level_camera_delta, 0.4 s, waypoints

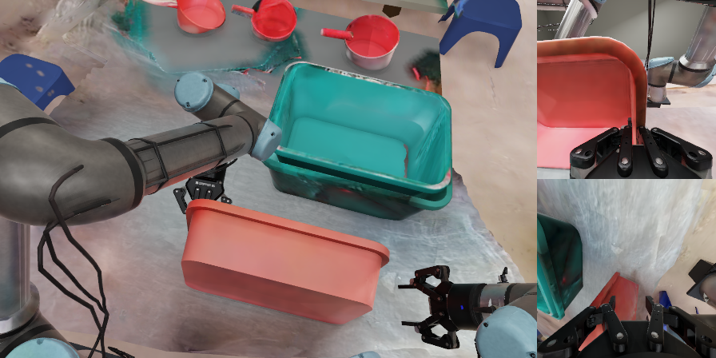R 338 760 218, -43 87 25, 4 29 -95, 63. L -86 800 377, -14 48 -87, -99 0 16, 9. Camera 956, 7 84 54, 100 -9 0

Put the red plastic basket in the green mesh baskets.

R500500500500500500499 L500482500500500500492
